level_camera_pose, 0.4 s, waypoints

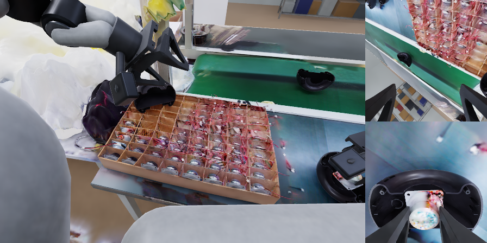R 378 379 195, 0 100 0, -28 0 96, 33. L -25 200 332, 71 68 19, -70 65 28, 73. Base. Camera 459, -1 72 70, 100 1 0
R595595299500600500472500596033 L494550333571568519430565528073 B500500500

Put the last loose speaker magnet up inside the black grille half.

R595597299501600501472499596022 L494550333570569519429565527074
